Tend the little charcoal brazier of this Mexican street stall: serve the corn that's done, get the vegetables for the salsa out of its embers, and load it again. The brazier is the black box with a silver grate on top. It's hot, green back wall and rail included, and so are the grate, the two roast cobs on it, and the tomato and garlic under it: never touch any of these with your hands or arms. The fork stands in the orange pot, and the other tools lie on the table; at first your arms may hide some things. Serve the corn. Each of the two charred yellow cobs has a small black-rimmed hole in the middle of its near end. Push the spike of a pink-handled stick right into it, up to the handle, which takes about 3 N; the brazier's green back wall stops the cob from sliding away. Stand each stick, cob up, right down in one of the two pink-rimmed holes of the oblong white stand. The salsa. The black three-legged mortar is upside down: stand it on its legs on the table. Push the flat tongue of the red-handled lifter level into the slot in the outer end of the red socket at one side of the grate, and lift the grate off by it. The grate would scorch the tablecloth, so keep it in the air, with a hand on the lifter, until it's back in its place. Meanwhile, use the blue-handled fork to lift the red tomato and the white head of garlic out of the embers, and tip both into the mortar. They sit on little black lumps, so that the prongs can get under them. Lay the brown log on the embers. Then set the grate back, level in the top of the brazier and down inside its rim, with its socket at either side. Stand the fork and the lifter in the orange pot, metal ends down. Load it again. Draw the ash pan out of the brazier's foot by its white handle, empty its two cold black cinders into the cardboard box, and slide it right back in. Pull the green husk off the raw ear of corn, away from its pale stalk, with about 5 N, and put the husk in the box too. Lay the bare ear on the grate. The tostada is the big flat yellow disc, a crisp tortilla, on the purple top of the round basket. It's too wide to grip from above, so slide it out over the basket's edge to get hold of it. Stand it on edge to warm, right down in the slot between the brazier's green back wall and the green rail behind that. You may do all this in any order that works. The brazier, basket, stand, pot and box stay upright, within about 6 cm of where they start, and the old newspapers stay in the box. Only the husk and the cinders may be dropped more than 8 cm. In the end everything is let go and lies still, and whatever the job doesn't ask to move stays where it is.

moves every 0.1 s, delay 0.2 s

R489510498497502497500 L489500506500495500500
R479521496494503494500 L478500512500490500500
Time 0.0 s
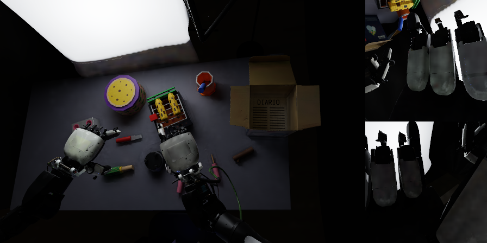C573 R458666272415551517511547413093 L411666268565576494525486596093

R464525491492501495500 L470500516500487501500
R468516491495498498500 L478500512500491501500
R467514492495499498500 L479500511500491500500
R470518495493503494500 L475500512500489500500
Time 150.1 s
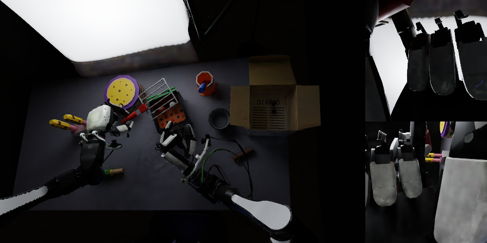C573 R463682289474551582584553494043 L418680296579542544455492589017

R517486525498491486500 L504493492510500486490
R519487524497492485500 L502493492510500486490
R523489523496494484500 L501492491509501485490
R526489523496497483500 L501492490509501485490
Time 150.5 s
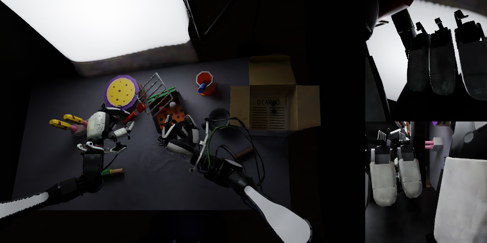C573 R464679296467561572591540508043 L421677295585516550451489587017

R528492524495500483500 L499491489509502486490
R529493523495501483500 L499491488508503485490
R530495523496503483500 L497491487508504485490
R530496523496505484500 L496491486508505485490
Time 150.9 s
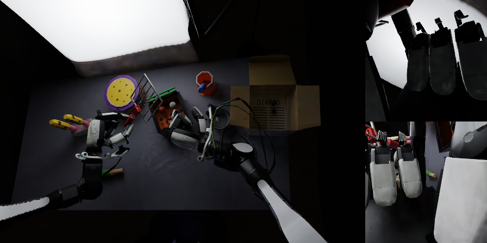C573 R469679300475573564597522514043 L422673292587492549450489586017

R527498524496507485500 L495491485507505486490
R522497524498507487500 L494492486506505488490
R514496519499505491500 L494494490504504492490
R505495511500503497500 L494495491504504493490
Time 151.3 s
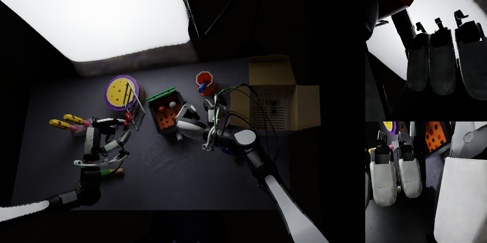C573 R480681308498582557599496509043 L422668285584464539455492589017

R499496505 L495494491504504492490
R498499502 L495495492503503494490
L495496493502502496490
L496497495502502496490
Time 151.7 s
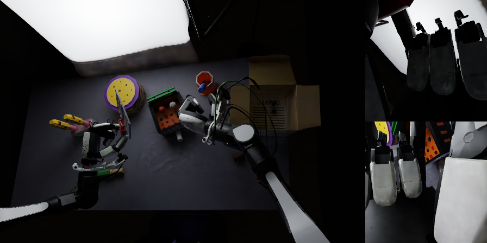C573 R483680312505582556599490505043 L421665281581452532460493591017

L496497495502502496490
L497498495502502497490
L496497495502502496490
L497497496501502497490
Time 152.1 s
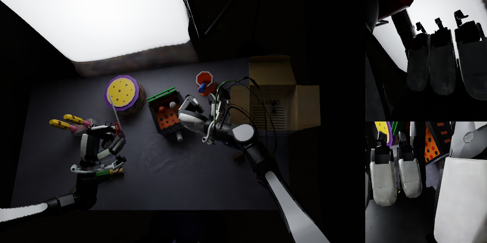C573 R483680312505582556599490505043 L420663279579446528462493592017

L497499498
L498500499
hold
hold
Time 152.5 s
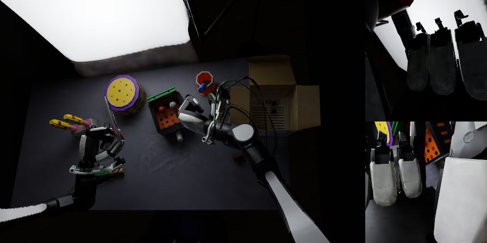C573 R483680312505582556599490505043 L419663277578443526464493593017

hold
R500503508
R500506514
R500508517
R500507511
R499506508
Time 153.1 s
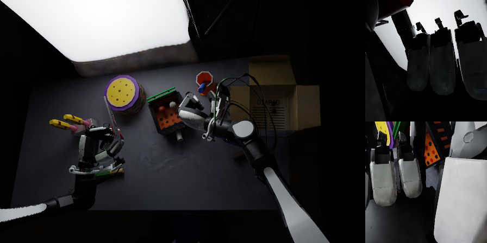C573 R483681315505582557599491505043 L419663277578443526464493593017

R499506507
R500506508
R500506507
R500506507
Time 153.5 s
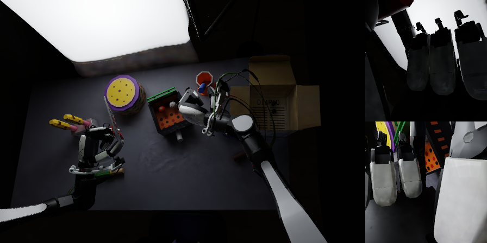C573 R483682319504582557599491505043 L419663277578443526464493593017

R500506507
R501505506
R500504503
R500503501
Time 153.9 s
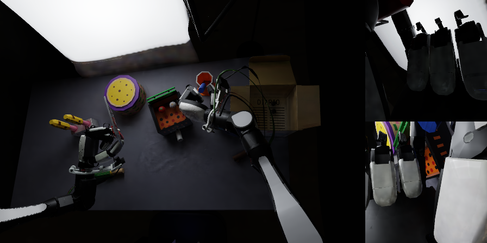C573 R483683322504582557599491505043 L419663277578443526464493593017

R500502500
R501502499
R501502499
R501502499
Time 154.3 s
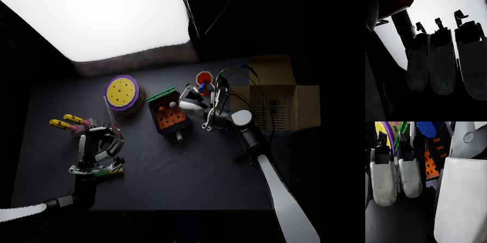C573 R482684323504582557599491505043 L419663277578443526464493593017

hold
hold
R500500500500500500460
R500500500500500500460
R500500500500500500473
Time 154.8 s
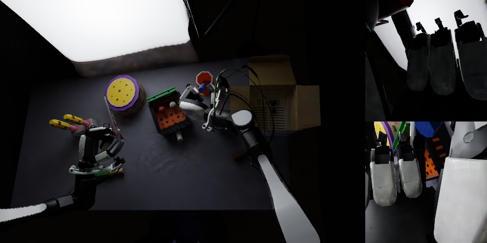C573 R483684322504582557599491505036 L419663277578443526464493593017

R500500500500500500486
R500500500500500500486
R500500500500500500486
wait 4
R500478500
R500456500
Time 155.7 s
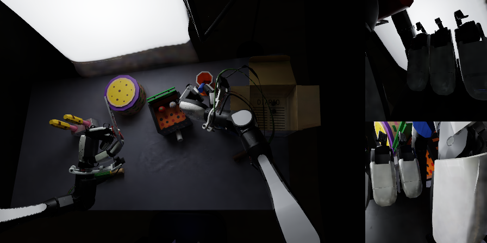C573 R483684322504582557599491505017 L419663277578443526464493593017

R500439501
R500433503504500503490
R498449499505498503490
R494466495505496503490
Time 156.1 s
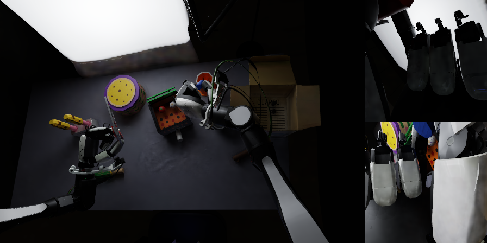C573 R483671322506584555599489506017 L419663277578443526464493593017

R487483482505492502490
R481490472507488501490
R487496477504491501490
R490503475502492500490
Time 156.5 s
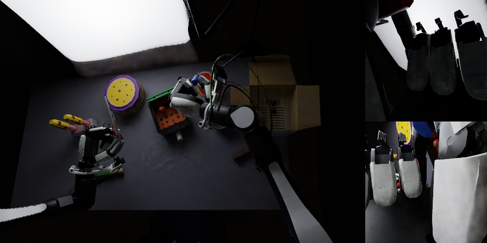C573 R479659318499579561599491512017 L419663277578443526464493593017

R489505472504491500490
R486506467504489500490
R485510464503489500490
R485511464504489500490
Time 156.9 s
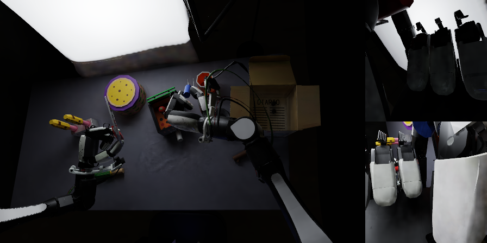C573 R474659309490575566596491525017 L419663277578443526464493593017

R486512465503489499490
R487514464502490499490
R486513465503490500490
R489513469502491500490
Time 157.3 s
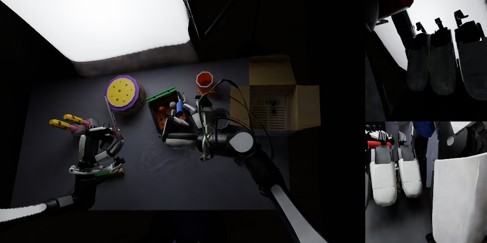C573 R468662296480570568592489538017 L419663277578443526464493593017

R494516478500494500490
R498518485500497500490
R500522492
R500523496
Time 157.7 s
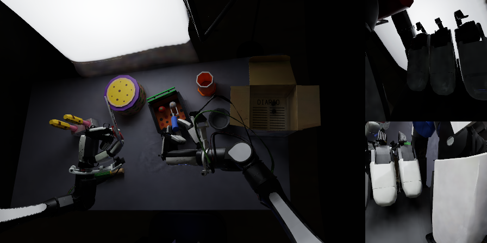C573 R464667286472567568587488547017 L419663277578443526464493593017

R498521498
R499517500
R499514500
R499511500
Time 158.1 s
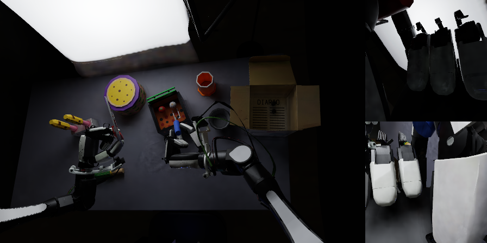C573 R465674284472568568587488548017 L419663277578443526464493593017

R500510500
R500509500
R500509500
R499508500
